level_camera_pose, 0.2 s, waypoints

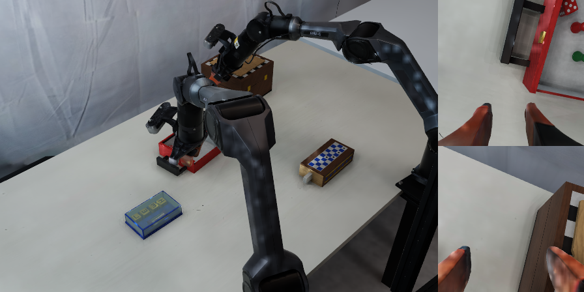R -4 743 1234, -49 81 32, 43 -10 90, 60. L -71 789 932, -5 98 17, 44 -13 89, 26. Camera 870, 0 63 78, 100 0 0
R499686559451581532543490590060 L482697483495598517544487589026

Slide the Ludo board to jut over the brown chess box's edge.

R505680570456578545558486580060 L473699489489598514557495582026
